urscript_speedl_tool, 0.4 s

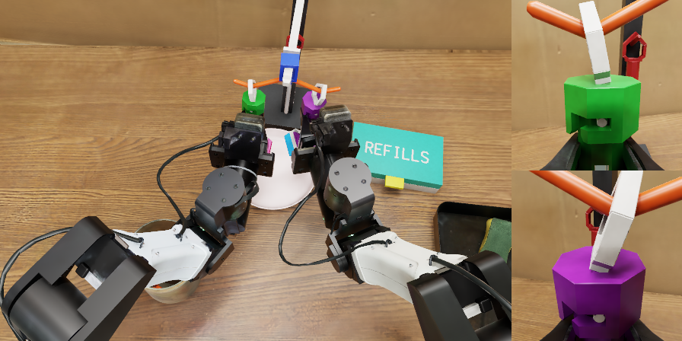R 101 655 441, -20 2 98, 98 1 20, 25. L 4 655 434, 19 -6 98, 98 0 -19, 25. Camera 867, 1 89 46, 100 -1 0

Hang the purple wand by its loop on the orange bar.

speedl(in_tool([0.000, 0.000, 0.000, 0.00, 0.01, 0.01]), a=5) # right
rq_move(149) # right
speedl(in_tool([0.003, 0.000, 0.000, 0.00, 0.02, 0.01]), a=5) # left
rq_move(149) # left
